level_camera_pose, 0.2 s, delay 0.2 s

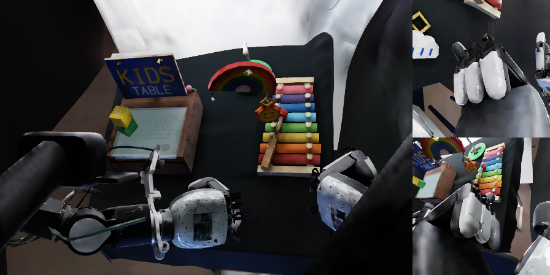R 117 594 316, 32 57 76, 92 0 -39, 65, tips 10 112 77, 10 22 83, 17 73 10, 36 72 1, 51 71 -11. L -149 682 327, 0 98 18, 100 0 0, 64, tips 38 -115 76, 35 -25 80, 22 -73 14, 35 -72 0, 48 -70 -14. Camera 724, -18 80 57, 98 22 0
R529648329532557576592500461065t500500500i500500500m500500500r500500500l500500500 L463671332500598518600500500064t500500500i500500500m500500500r500500500l500500500

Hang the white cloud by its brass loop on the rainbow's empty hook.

R529648329532557576592500461071i500501500 L463671332500598518600500501070t500501500i500499500
